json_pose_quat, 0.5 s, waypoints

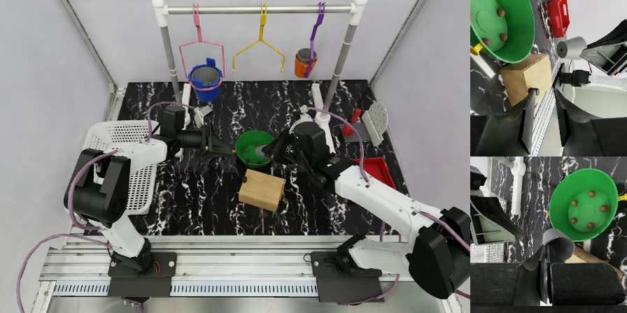R 307 -71 178, 72 49 -48, 10 -77 -63, 4. L 319 48 141, 13 -95 -29, -22 -32 92, 24. Camera -119 10 850, 51 2 -86, 0 -100 -2
{"right": {"position": [0.307, -0.071, 0.178], "rotation": [0.328, -0.857, 0.089, -0.388], "gripper": 0.004}, "left": {"position": [0.319, 0.048, 0.141], "rotation": [0.582, 0.803, -0.052, 0.121], "gripper": 0.024}}

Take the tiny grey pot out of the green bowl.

{"right": {"position": [0.304, -0.126, 0.137], "rotation": [0.112, -0.952, 0.024, -0.284], "gripper": 0.000}, "left": {"position": [0.349, 0.036, 0.136], "rotation": [0.435, 0.851, -0.125, 0.266]}}
